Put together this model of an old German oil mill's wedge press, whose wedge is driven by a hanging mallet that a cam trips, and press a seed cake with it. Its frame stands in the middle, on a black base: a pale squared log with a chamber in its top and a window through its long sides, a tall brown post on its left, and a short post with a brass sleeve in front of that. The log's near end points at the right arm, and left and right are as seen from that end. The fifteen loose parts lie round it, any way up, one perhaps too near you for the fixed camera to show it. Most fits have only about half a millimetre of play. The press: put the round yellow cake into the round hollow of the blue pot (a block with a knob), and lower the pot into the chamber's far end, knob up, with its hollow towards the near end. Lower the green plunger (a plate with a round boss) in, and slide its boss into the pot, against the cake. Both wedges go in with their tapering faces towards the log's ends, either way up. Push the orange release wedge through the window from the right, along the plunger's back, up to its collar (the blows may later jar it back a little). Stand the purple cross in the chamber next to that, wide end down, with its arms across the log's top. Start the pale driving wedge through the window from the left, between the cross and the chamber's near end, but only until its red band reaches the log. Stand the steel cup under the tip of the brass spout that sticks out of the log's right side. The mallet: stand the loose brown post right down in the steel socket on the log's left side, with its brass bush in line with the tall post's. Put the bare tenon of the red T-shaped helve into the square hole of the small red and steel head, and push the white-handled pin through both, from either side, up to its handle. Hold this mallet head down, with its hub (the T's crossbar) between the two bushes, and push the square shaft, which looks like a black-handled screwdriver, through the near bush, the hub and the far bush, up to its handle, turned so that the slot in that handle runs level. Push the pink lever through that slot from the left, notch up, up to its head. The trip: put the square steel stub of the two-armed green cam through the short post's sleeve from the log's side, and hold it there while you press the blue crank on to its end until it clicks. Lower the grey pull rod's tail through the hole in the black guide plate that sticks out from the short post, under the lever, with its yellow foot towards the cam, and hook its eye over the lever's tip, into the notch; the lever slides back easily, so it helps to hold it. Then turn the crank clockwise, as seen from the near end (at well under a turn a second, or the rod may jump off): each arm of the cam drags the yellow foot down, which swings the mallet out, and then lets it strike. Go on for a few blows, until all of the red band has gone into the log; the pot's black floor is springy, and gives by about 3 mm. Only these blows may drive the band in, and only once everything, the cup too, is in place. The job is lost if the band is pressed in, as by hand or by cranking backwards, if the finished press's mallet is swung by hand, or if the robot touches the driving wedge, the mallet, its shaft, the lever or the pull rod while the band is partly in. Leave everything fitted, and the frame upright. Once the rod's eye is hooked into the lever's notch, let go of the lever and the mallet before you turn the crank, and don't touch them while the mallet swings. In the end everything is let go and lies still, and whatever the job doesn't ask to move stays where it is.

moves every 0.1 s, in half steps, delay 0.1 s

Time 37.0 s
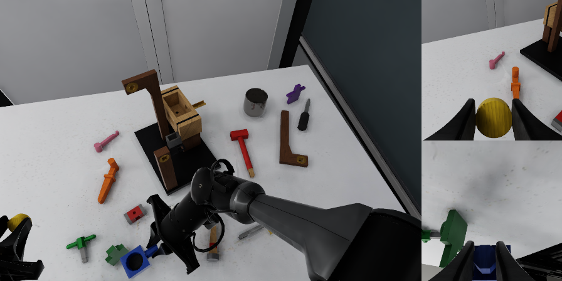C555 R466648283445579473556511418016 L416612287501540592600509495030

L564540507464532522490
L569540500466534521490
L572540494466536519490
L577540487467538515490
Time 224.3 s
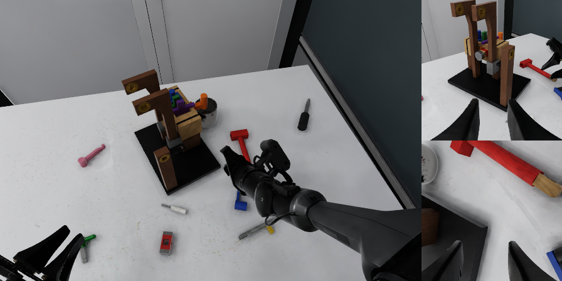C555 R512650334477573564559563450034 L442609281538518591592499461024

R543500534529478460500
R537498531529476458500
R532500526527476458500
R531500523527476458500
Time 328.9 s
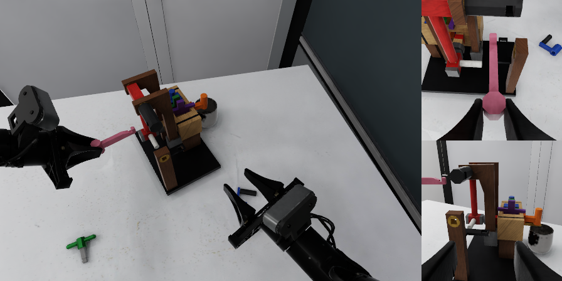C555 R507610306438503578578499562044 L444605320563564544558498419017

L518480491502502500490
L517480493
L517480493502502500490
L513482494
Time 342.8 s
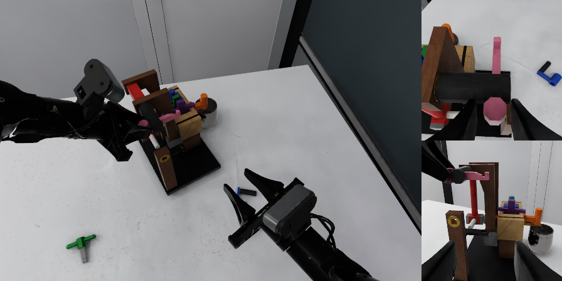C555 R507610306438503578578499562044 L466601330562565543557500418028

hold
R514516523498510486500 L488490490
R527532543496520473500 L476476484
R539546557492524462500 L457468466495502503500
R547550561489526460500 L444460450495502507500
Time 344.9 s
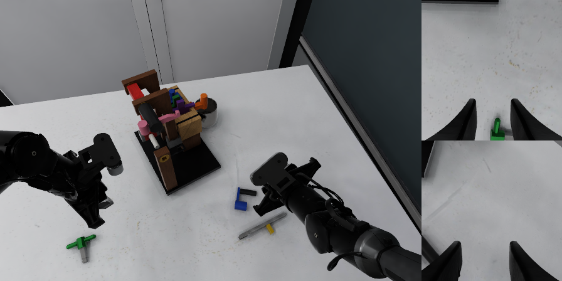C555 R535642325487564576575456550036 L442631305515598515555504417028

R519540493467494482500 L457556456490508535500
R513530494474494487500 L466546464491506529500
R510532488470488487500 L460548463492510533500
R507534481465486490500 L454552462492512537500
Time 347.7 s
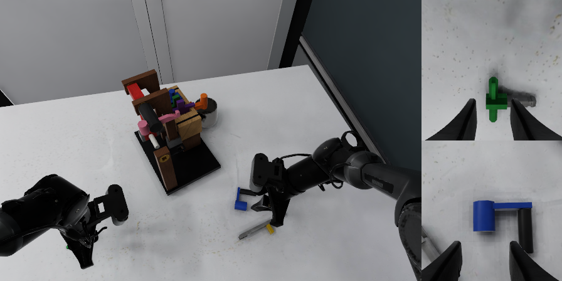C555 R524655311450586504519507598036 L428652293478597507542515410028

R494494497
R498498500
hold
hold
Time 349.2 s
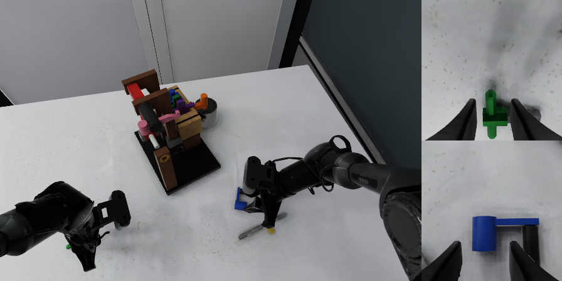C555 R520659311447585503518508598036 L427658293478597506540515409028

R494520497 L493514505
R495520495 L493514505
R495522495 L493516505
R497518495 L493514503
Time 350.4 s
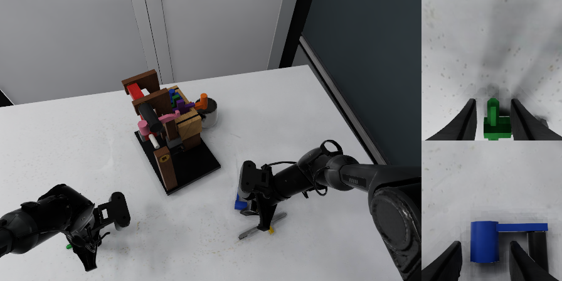C555 R518663311448586503519508598036 L426661293478597506541515410028

hold
R500500498500498500464 L500500500502502500472
R500500500500498500464 L500500500502502500472
R500500500500498500479 L500500500500502500486
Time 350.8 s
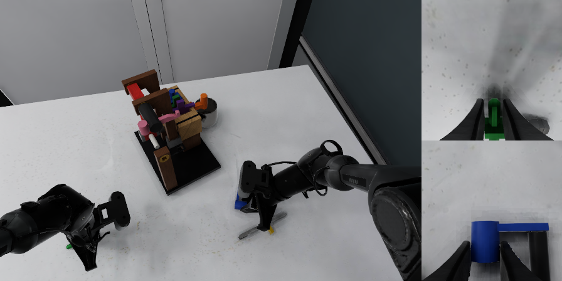C555 R518663311448586503519508598022 L426662294478597507541515410012

R500500500500498500479 L500500498500500500492
R500500500500498500479 L500500498500500500492
L500500498500500500492
R496456497498500498490 L499460508504498501492
R490410496496502497490 L497422518508498501492
R482406489490512488490 L492416545520494499492
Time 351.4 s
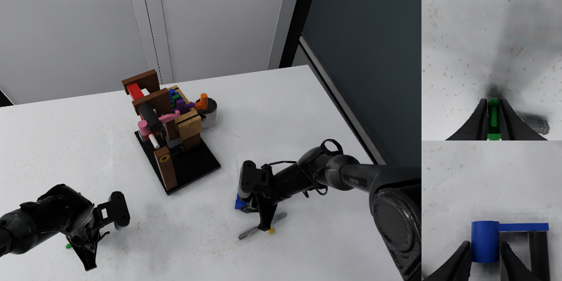C555 R519661310449586502518508598021 L426660294478597508541516410009

R475424480485520479490 L490428571531490495492
R479456480487520480490 L489456563529492497492
R479468482490524478490 L490462573533490495492
R476468488494528477490 L492462586540490493492
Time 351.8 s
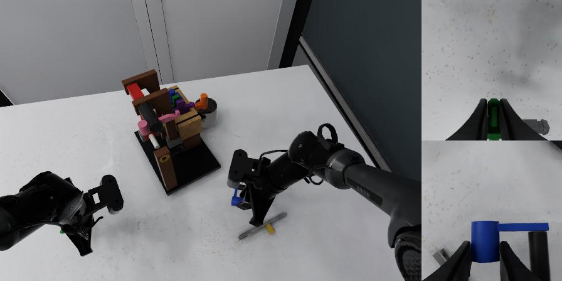C555 R515650308459591500527512596021 L424652301478596518545526415009

R479472492497526481490 L496464574536492492492
R472468497503530482490 L497462581538494490492
R467464501509536481490 L497458587540494489492
R473466506511530486490 L498462573534494492492
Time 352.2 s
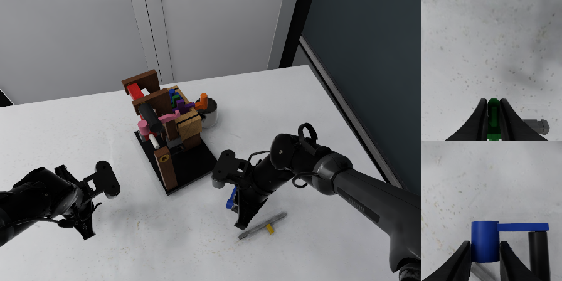C555 R512647305471596501540511591021 L423649312480592533550538422009

R466460510514534490490 L499458579536494490492
R458454511519538493490 L500456583541494487492
R461460512517532497490 L500464569532496489492
R453452512522534502490 L504460574535498486492
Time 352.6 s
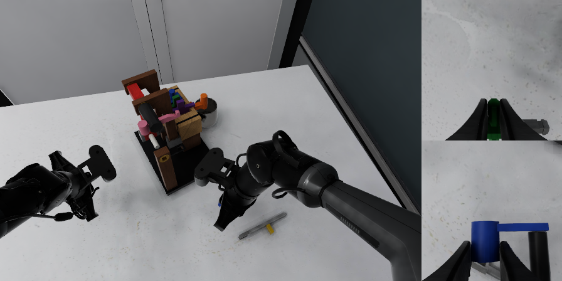C555 R507644304481598509556503583021 L422645322484586549554549432009

R445444513525538506490 L505454580539498484492
R431432513528544513490 L510448587544500477492
R425424514531542519490 L516444588545502475492
R443438513523532518490 L515454565534502479492
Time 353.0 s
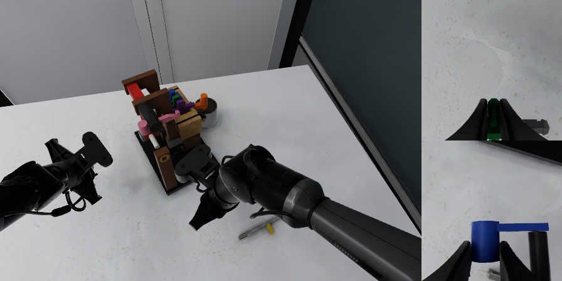C555 R499638304485596523570494571021 L422640333491576564559556442009

R443438511523528522490 L519454558530506479492
R436434509522526526490 L521452554528508476492
R438436508520524526490 L520454548526508478492
R434442529518518525490 L525450547526508476492
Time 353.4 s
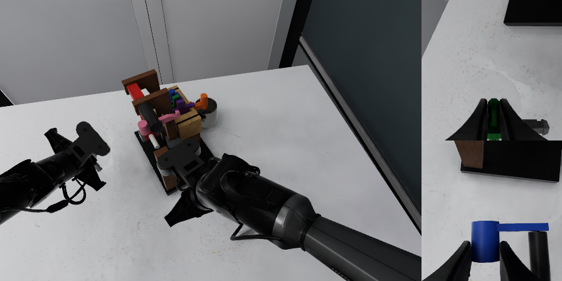C555 R490631305482592535581493558021 L425636340501567575564557448009

R433448548514514523490 L527450547527510474492
R441458551511510518490 L523452542525508474492
R460474534508506514490 L529448542525512470492
R479482517505504509490 L534442540528516468492
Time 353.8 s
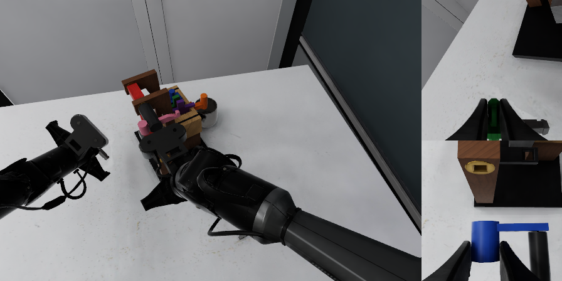C555 R481625311478588542585497552021 L428632345512557581569554451009

R488484508505502507490 L543442532525522462492
R488484508505500507490 L549442522521526459492
R489484506505500507490 L553448511515528458492
R489484506505500507490 L552450503511530459492
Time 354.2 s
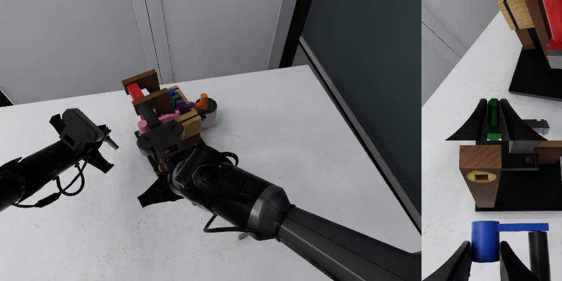C555 R480625312477588543586497551021 L435627349532545584573545448009

R491486505503500505490 L552452495507530459492
R493488503 L550452490505530460492
R498492502 L548456482503530460492
L546458477500532462492
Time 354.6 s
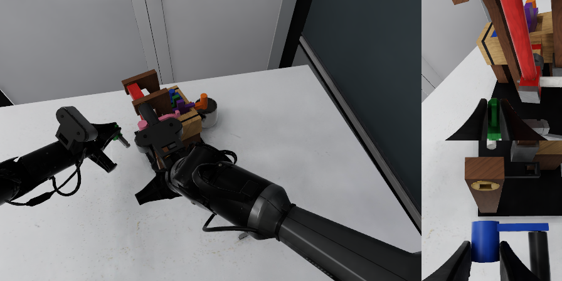C555 R479623313476587544586498551021 L443623347553534577572529437009

L543460473496534463492
L542462469494534464492
L543464465490534466492
L545466463487534467492
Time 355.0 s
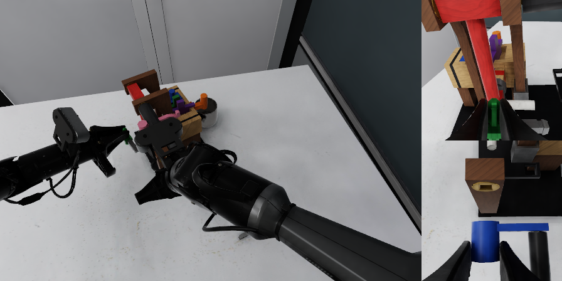C555 R479623313476586544586498551021 L450620341572525565564512424009

L530472479492522478492
L529476497498514486492
L530478513501506492492
L531478519503504494492
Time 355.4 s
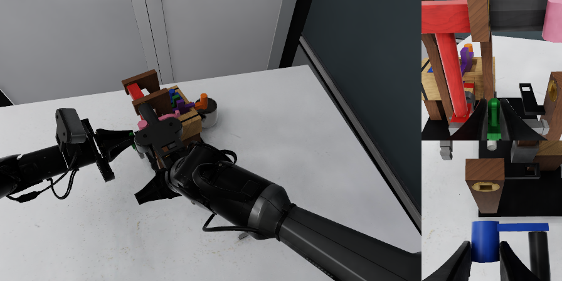C555 R479623313475586544586499551021 L455618337582520554555500417009

L533478518503502494492
L530480517
L523482518503498496492
L519482521503498496492
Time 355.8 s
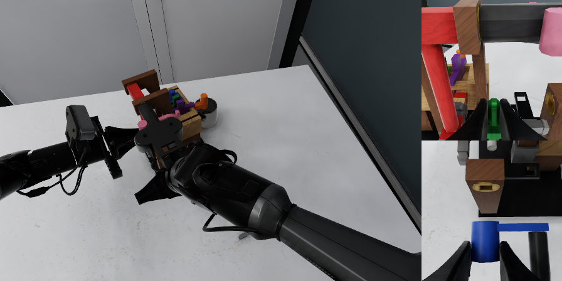C555 R479623313475586544586499551021 L460617338584519551552499415010

L517482521501498494492
L517482521501498494492
L515482519
L509482516
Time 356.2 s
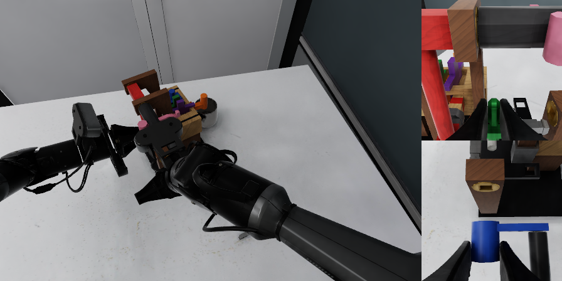C555 R479623313475586544586499551021 L462617339584519550552497414010

L506482515505496497492
L502482514505496497492
L502482514505496497492
L502484512
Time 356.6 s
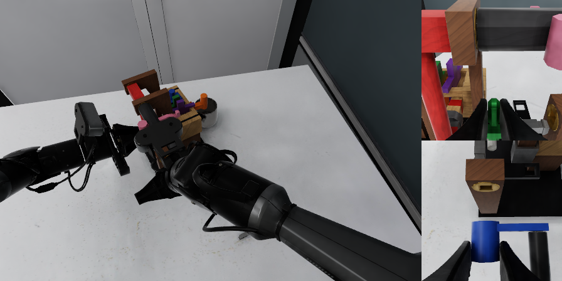C555 R479623313475586544586499551021 L463617340584519550552497415010

L502486511
L501490506
L501494504
hold
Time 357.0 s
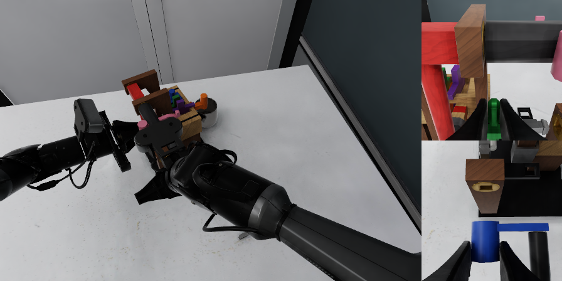C555 R479623313475586544586499551021 L463615341584517552553498415010

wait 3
L503502496
L503502492
L506502489502502500492
L507504485
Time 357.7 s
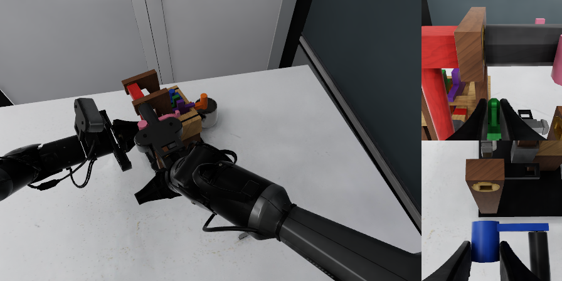C555 R479623313475586544586499551021 L464615341584517552553498415010

L504502487
L504500489
L502496490
L502496490
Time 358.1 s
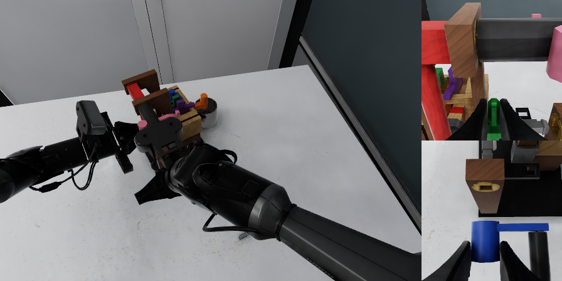C555 R479623313475586544586499551022 L464616341584517552553498415010

L502496490
L501496492
L501494494
L501494496
L501496496
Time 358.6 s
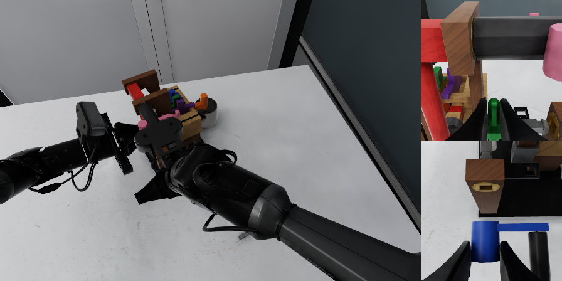C555 R479623313475586544586499551022 L464616340584517552553498415010

L501498496
hold
hold
hold
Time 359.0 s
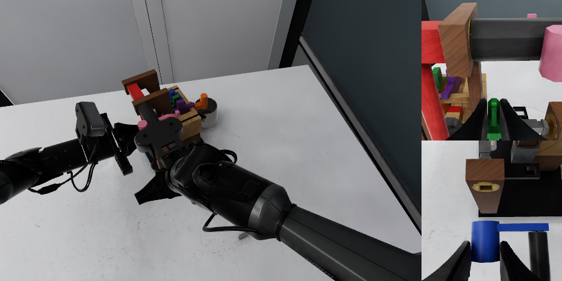C555 R479623313475586544586499551022 L464616339584517552553499415010

hold
L500498500500500498492
hold
hold
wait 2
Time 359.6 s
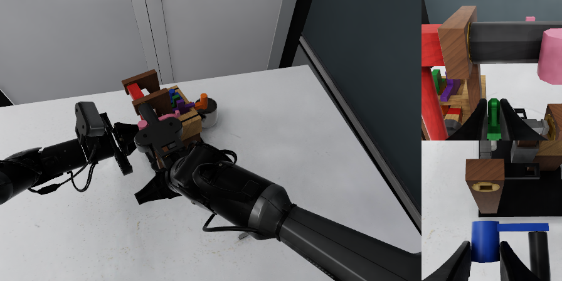C555 R479623313475586544586499551022 L464615339584516552553498415010

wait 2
L500502498
L501500496
L503500496
L503498496
L505496497
L505498497
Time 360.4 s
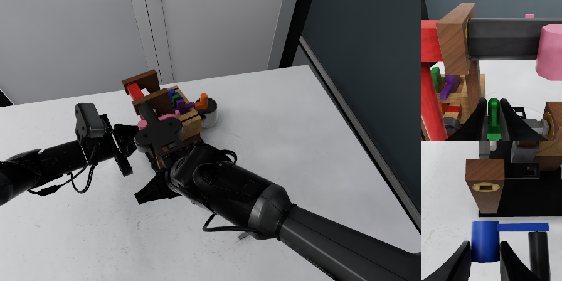C555 R479623313475586544586499551022 L464616339584516552553498415010

L505498495
L507498493
L508498489
L508498491
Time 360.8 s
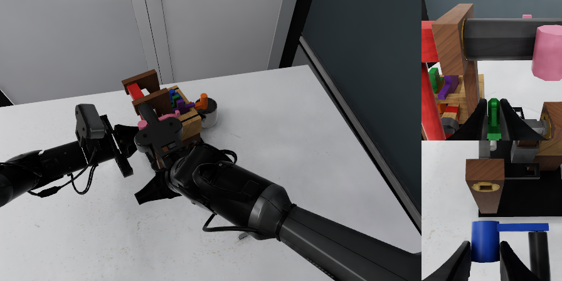C555 R479623313475586544586499551022 L465616338584516552553498415010

L505500495
L503500496
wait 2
L503500496
L505500495
L505500495
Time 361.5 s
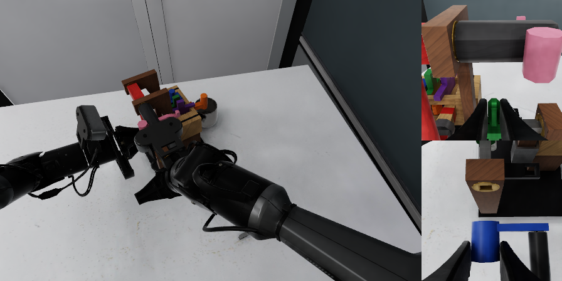C555 R479623313475586544586499551022 L466616337584516552552498415010

L505500495
L503500494
L503500496
L503500496
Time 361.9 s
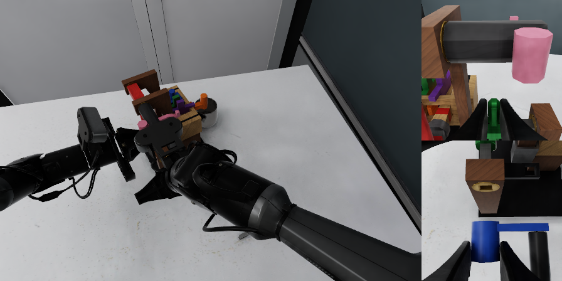C555 R479623313475586544586499551022 L467616336584516551552498415010

L503500496
hold
hold
hold
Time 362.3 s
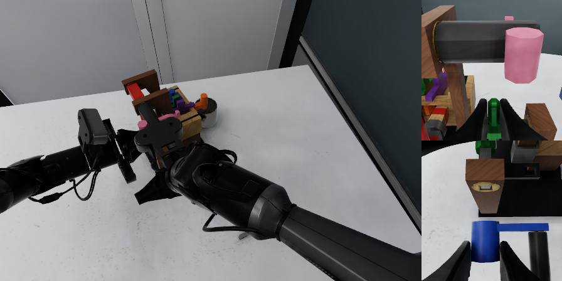C555 R479623313475586544586499551022 L467616335585516551552498415010

hold
L502500498
L503500494
L505500493
L506500491
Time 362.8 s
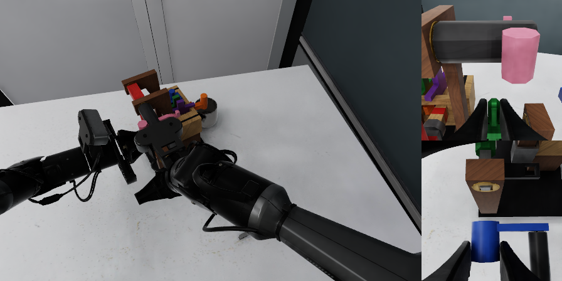C555 R479623313475586544586499551022 L467616334584516551552498415010

L506500491
L506500491
L506500489
L508500489
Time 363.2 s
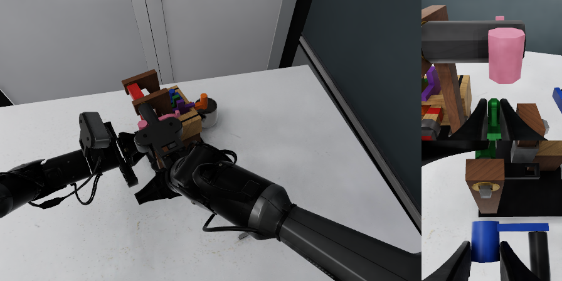C555 R479623313475586544586499551022 L468616333584516552553498415010

L508500491
L506500491500502500492
L505500493
L508500489500504500492
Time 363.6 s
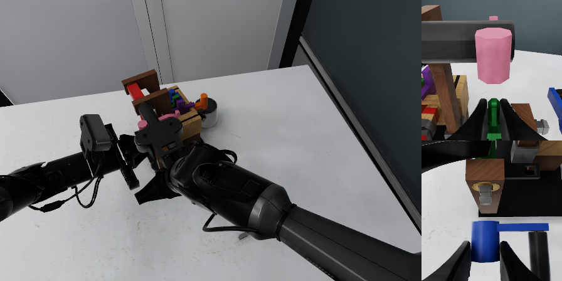C555 R479623313475586544586499551022 L469616332584516552553498415010

L508500487
L511500486500506498492
L511502486500506498492
L511500486500506498492
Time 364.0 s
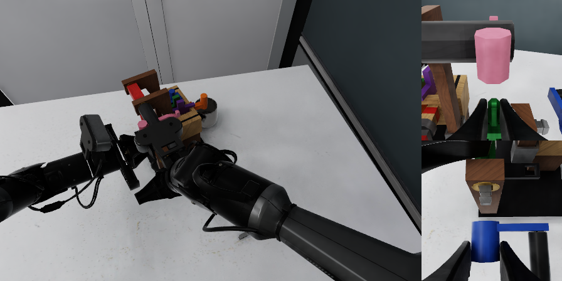C555 R479623313475586544586499551022 L469616332584516552553499415010

L511500486500506500492
L511500486498508500492
L511500486498508500492
L511500486500508500492
L510500488500506498492
L510500488500506498492
L508500489500506498492
L508500487500506500492
L508498489
L508500489
L508500489
L508500489
L508500489
L508498489
L508500489
L508500489
R497500506502500502490 L508500489
R492500511 L508500489
R492500511 L508500489
R489500514503502505490 L508500491
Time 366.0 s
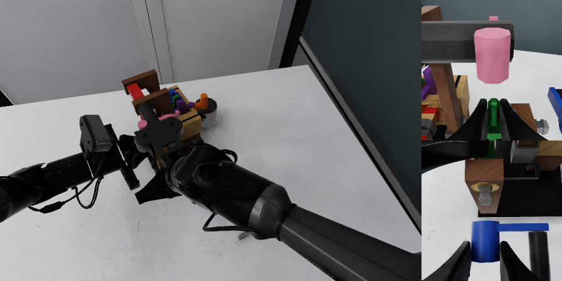C555 R479623313475586544586499551022 L469616332584516553553499415010

R487500518503502505490 L508500489
R487500518 L508500489
R489500514 L508500489
R492500511 L508500489
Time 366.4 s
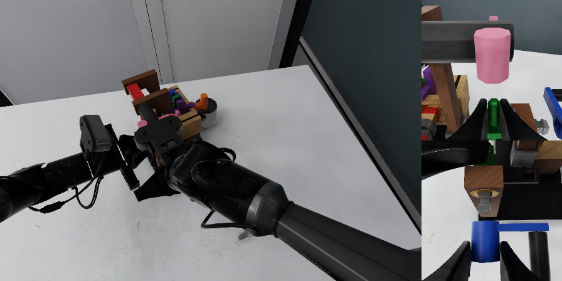C555 R478623314475586545586499550022 L469616332584516553553499415010

R492500509 L508498489
R492500509 L508500489
R492500509 L508500491
R495500507 L508500491
R495500505 L508500489
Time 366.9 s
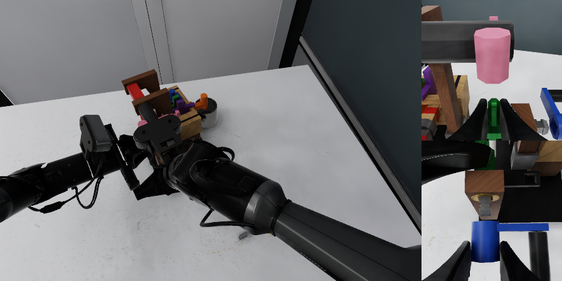C555 R477623315474586545586499550022 L469616332584516553553499415010

L508500489
L508500489
L508498491
L508500489
L508500489
L508500489
L508500489
R500500502 L508500489
R497500504 L508498489
R497500504 L508500491
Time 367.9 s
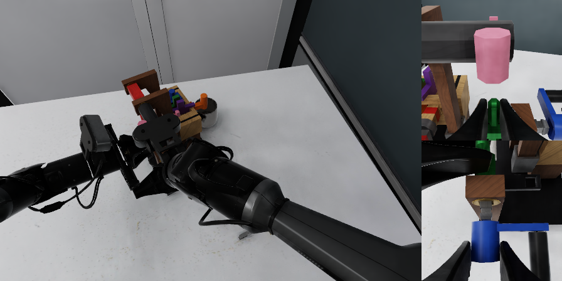C555 R477623315474585546586500550022 L469616332584516553553499415010

R499502504 L508500489
R499502504 L508500489
R499500506 L508500491
R497500508 L508498491
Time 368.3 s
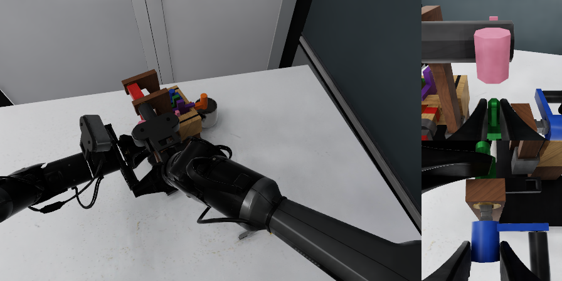C555 R476623316474585546587500550022 L469616332584516553553499415010

R497500504 L508498489
L508500489
L508500491
L508500491
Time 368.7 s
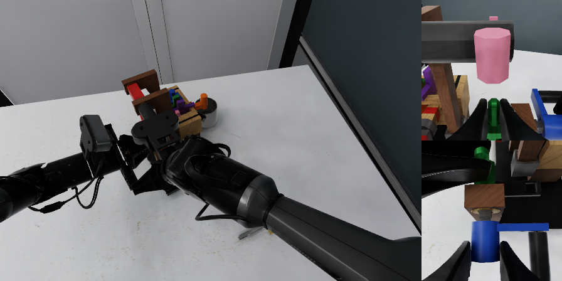C555 R476623317474585546587500550022 L469616332584516553553499415010

L508500489
L508500489
L508500489
L508500489
L508500491
L508500491
L508500489
L508498489
L508500489
R500500502 L508500489
R497500504 L508500489
R497500506 L508500489
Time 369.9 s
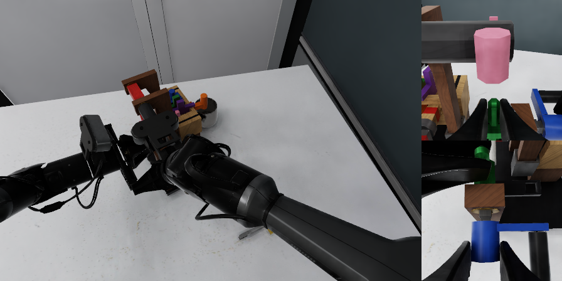C555 R476623317474585546587499550022 L469616332584516553553499415010

R495500507 L508500489
R494500509 L508500491
R494500509 L508500491
R494500511 L508498491
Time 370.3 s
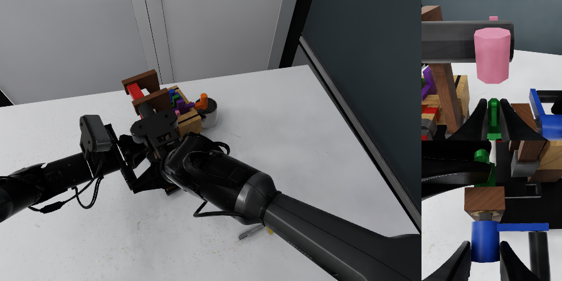C555 R476623318475586545587499550022 L469616332584516553553499415010

R494500513 L508500489
R494498511 L508500489
R494498509 L508500489
R497500508 L508500489
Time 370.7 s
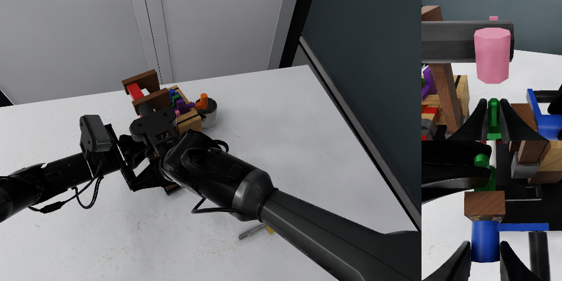C555 R475623318475586545587499550022 L469616332584516553553499415010

R497500506 L508500491
R497500506 L508500489
R497500506 L508500489
R497500506 L508500489
R497500506 L508500489
L508500489
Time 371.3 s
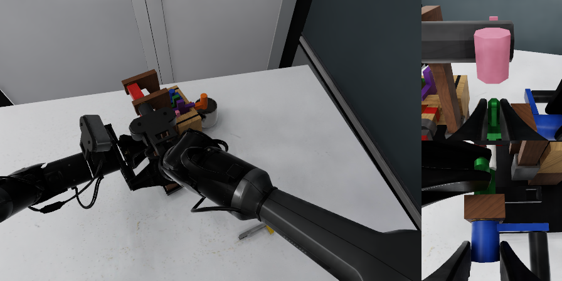C555 R475623319474586545587500550022 L469616332584516553553499415010

L508500491
L508500491
L508500489
L508498489
R500500500500500500514 L502498498500502498514
R500500500500500500511 L495498505500496500507
R503482492500500500508 L480496499
R512468480 L469496491
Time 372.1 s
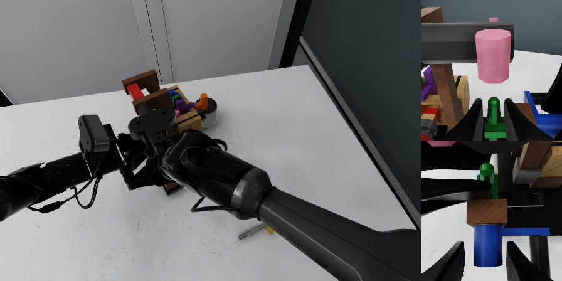C555 R474623320473585546586500550032 L469615331584516552553499415017

R532456465495496493500 L451490479502494498500
R549446449494492489500 L443482468505492497500
R544462457494492489500 L450486483504488499500
R557492461491484480500 L461472489509476495500
